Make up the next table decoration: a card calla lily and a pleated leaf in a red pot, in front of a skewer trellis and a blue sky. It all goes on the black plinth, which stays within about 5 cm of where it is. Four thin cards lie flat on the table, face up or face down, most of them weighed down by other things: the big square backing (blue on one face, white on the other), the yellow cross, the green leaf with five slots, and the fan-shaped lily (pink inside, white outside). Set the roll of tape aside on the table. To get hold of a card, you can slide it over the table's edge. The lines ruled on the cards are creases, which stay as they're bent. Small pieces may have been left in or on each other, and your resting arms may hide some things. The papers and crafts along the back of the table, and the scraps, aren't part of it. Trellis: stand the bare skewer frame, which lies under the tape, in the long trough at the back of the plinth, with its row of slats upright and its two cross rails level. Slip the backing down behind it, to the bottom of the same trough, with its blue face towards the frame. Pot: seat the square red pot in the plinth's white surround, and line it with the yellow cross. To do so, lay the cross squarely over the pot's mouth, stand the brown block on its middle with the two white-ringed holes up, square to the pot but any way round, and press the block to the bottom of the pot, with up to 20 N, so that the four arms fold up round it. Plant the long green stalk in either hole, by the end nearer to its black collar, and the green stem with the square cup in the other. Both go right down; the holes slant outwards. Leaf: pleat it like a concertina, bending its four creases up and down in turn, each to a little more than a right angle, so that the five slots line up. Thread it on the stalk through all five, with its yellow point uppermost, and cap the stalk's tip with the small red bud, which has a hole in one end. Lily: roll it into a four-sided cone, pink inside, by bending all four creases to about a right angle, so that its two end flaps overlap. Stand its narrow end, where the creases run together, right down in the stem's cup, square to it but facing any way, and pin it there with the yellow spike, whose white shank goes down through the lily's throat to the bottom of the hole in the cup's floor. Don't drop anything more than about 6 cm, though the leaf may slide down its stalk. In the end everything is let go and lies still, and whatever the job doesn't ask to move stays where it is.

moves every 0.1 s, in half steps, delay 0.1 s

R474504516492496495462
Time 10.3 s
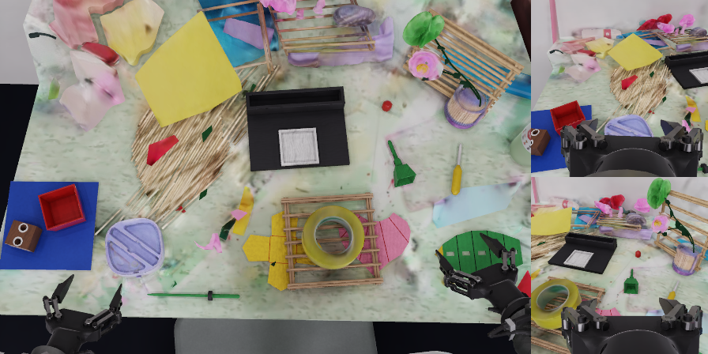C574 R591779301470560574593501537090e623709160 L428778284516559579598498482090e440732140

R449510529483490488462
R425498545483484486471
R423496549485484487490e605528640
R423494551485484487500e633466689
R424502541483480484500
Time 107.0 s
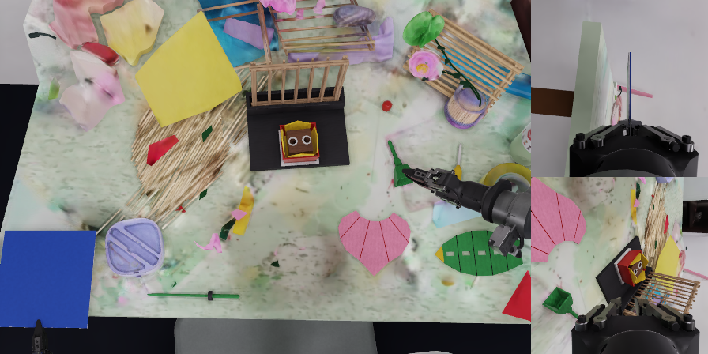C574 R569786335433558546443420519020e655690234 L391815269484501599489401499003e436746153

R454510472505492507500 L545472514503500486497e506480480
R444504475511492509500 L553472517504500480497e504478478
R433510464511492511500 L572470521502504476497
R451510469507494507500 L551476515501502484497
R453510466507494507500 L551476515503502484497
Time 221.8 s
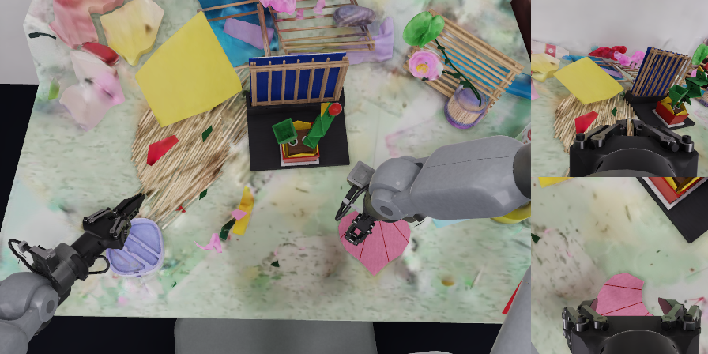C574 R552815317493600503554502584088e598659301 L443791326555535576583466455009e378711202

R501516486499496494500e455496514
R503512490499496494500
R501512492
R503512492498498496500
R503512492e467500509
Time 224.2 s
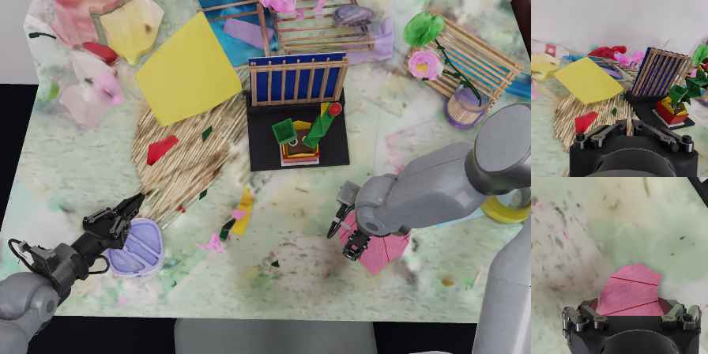C574 R553829312499600500551500586088e586668308 L443791326555535576583466455009e378711202

R498506504500500500480
R498502504500500500480
R497500506500500500484
R499500506500502500485
R499500506502502500485
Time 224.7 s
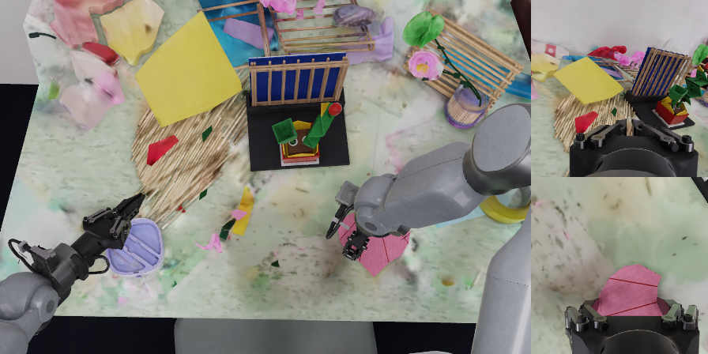C574 R553830312499600499551501586084e585669308 L443791326555535576583466455009e378711202

R500500504502500500485
hold
hold
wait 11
R496472504500502502490
R494442503502502504490
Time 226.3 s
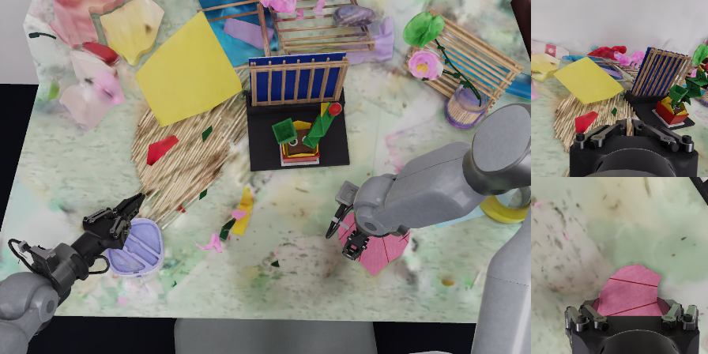C574 R553829312499600500551501586084e586668307 L443791326555535576583466455009e378711202

R493430505
R475442506503508516490
R453450510504516526490
R445454509505520533490
R441454511507518535490
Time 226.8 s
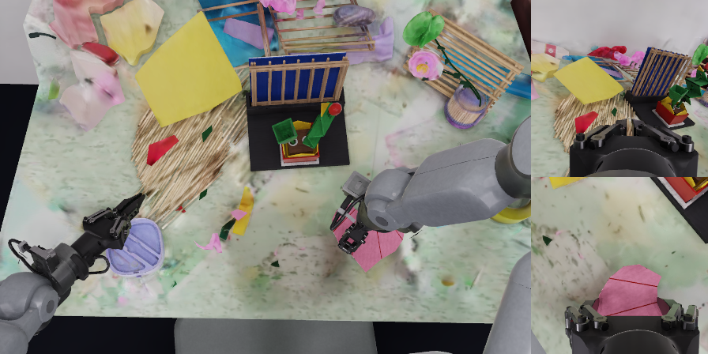C574 R545815314483599504558506582084e595659302 L443791326555535576583466455009e378711202

R451462506505516529490 L522500482500498496510
R457466506504514524490 L546500462501496490510
R459470506502512522490e554512477 L559502447499498488508
R459470506502512522490e554516477 L559502447499498488500
R457470504504514524490 L557500449501496488500
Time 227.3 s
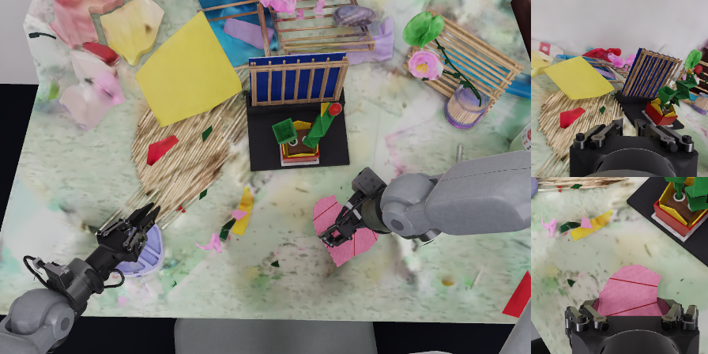C574 R535808316465593510564515576084e607659297 L451791320555531577582462457019e379710200

R462472502504512524490 L557502449501496490500
R464472503502512522490 L561504449501498490500
R460470502502514522490 L561500449501498488500
R460472502502512522490 L557502451501496488500
R462474502502512522490 L557502451501496488500e515528473
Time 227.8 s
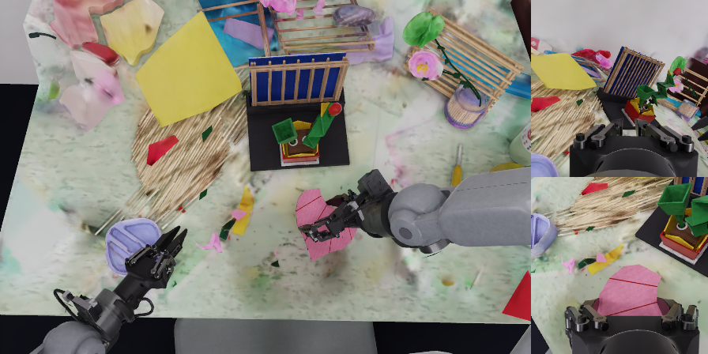C574 R525801318449584519568526569083e616663293 L465791308555524580580455459019e380713197

R459472504504512524490 L561500449501496486500e519534468
R462472500504512522490 L555498453501496488500
R462474498502512522490 L554498455501496488500
R460472502502512522490 L557500451501496488500
R462474502502510522490 L557500451501496488500
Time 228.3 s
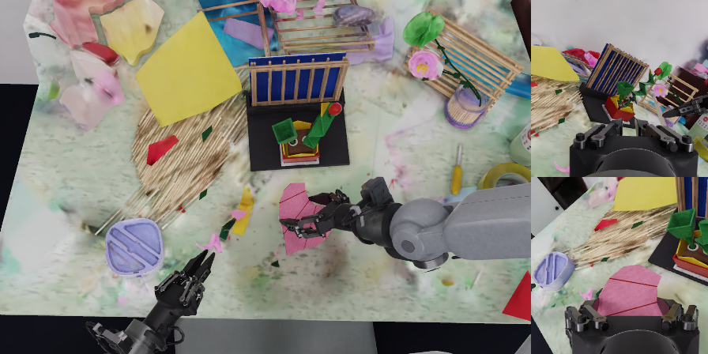C574 R515794320435570529569538562083e622670291 L480791295554516583576447462019e385722190

R458470502504512524490e521540492 L560502459501496488500e539546449
R458470502504514524490e519544494 L559502467501496488500e547552444
R466476499500510520490 L544502478499496492500
R482490496499504510490 L528504505
R494496497 L522504520
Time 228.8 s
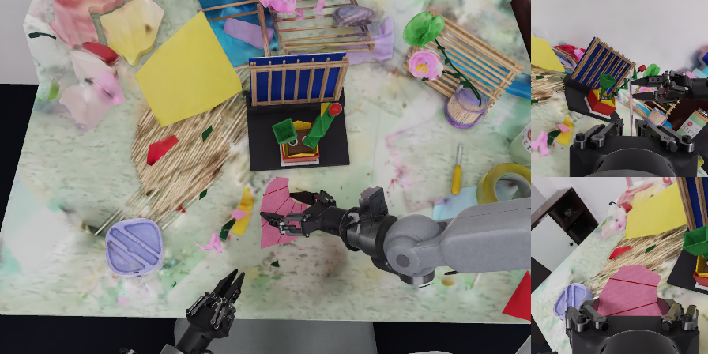C574 R507788320427558536567547558083e625677290 L492791289552512584573442463019e393731182

L518500526e527532488
L512502521e526528484
L506500517
L507502513
L507500513
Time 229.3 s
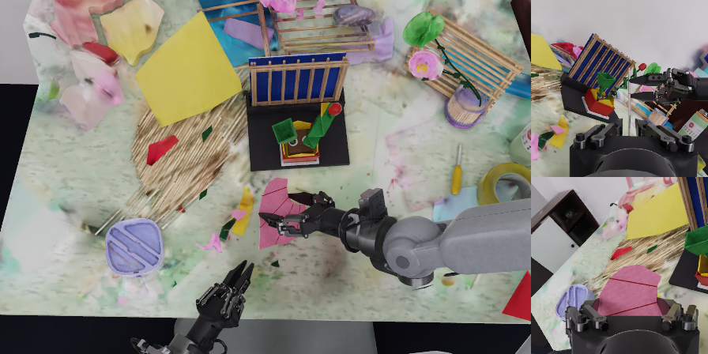C574 R506788320427558536566548558083e625678290 L496792294552512584572441464019e398737180

L507500513
L507502511502500498500
L507502509
L505502507
L504500504
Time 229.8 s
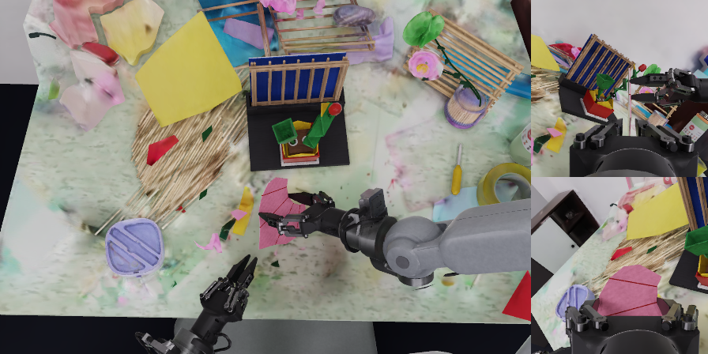C574 R506788320427558536566548558083e625678290 L497792296552511585572441463019e400740180

hold
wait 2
L513502513
L522504526
L516500524
L510502521
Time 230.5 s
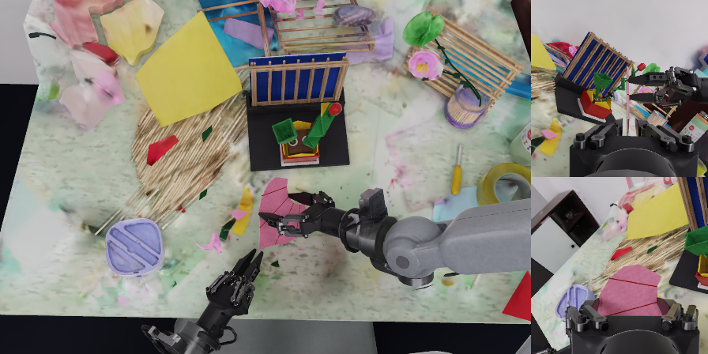C574 R506788320427558536566548558083e625678290 L500792300552511584572441463019e402743182

L510504519
L510502519
L505502513
L503502510
L503504510
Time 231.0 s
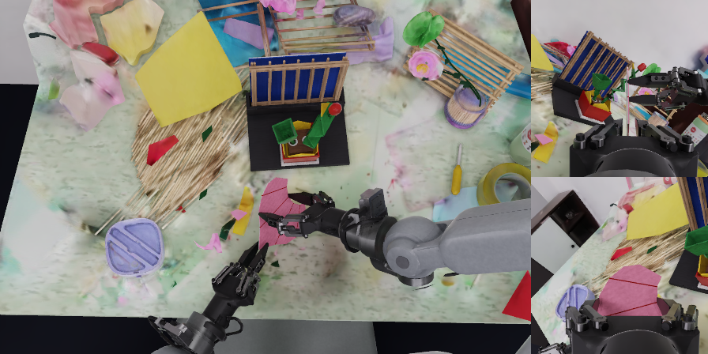C574 R506788320427558536566548558083e625678290 L503793303553511584572441463019e405747184

L505502511
L505502511
L505502511
L505502511
L503502506500498500480
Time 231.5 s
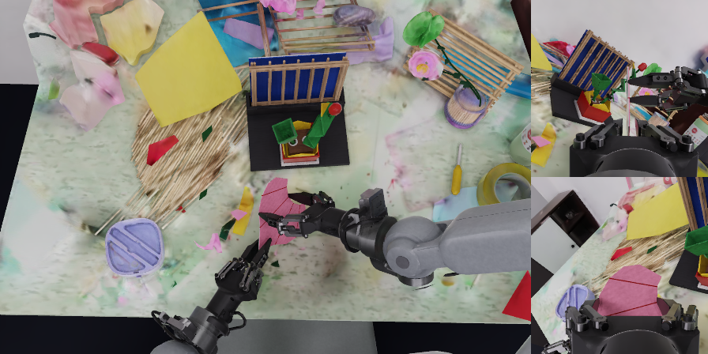C574 R506788320427558536566548558083e625678290 L504793306552511584572441463019e406749185

L500500502500498500480
L498500500500500500489
hold
hold
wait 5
R500500502500500500514
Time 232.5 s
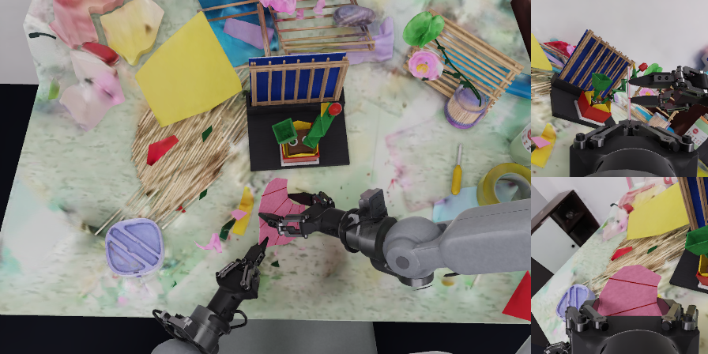C574 R506788320427558536566548558083e625678290 L504794306552511585572441463002e406749185

R500500502500500500506
R500500502500500500505
hold
hold
hold
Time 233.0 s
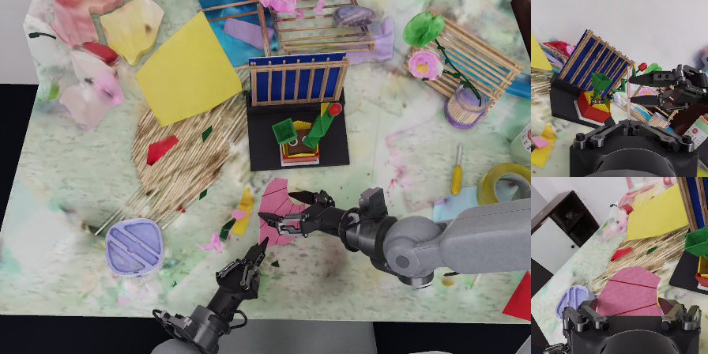C574 R506788320427558536566548558088e627677288 L504793306552511585572441463002e405748186

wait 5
R517476494502492504500 L494492497502510498498
R531450489503484508500 L490482495505520494498
R536450499503490508500 L486484499506520497498
R530450507505488511460 L486482497506524497498
R524446500505480513460 L486476495509532495498
R531444511507478515460 L480470502511534493498
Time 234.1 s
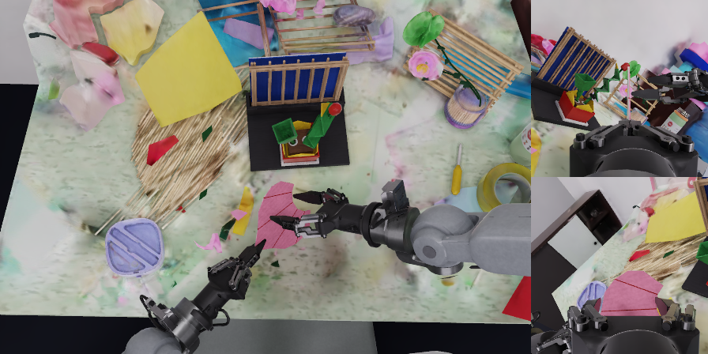C574 R511777317418551525553552567069e634673279 L503788304568504573560439448002e399744190

R531442513507478515460 L482472502509534493498
R531448513507478513466 L486474505509534495498
R529446511507478513478e523506466 L487472509511534493498
R533450509507478513492e519508474 L491472511511534493498e508520547
R533448511507478515500 L495474512509534493498e515526552
